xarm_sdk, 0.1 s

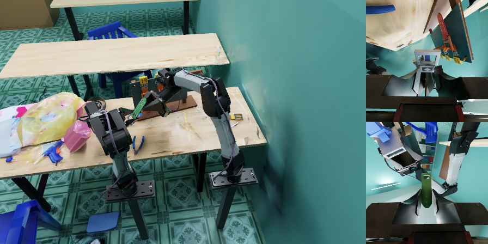R 255 140 263, -48 82 -31, -84 -53 -11, 29. L 306 192 169, 57 -67 -48, 81 37 45, 38. Camera -539 74 974, 69 -10 -72, -14 -99 0
right.set_servo_cartesian([255.2, 140.2, 262.8, -161.1, 71.0, -39.9])
right.set_gripper_position(283)
left.set_servo_cartesian([305.7, 192.3, 168.9, 136.9, 49.2, 79.4])
left.set_gripper_position(370)

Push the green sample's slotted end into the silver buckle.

right.set_servo_cartesian([298.5, 120.4, 227.7, -139.7, 59.5, -27.6])
right.set_gripper_position(165)
left.set_servo_cartesian([300.7, 187.1, 147.6, 145.6, 50.9, 87.1])
left.set_gripper_position(236)
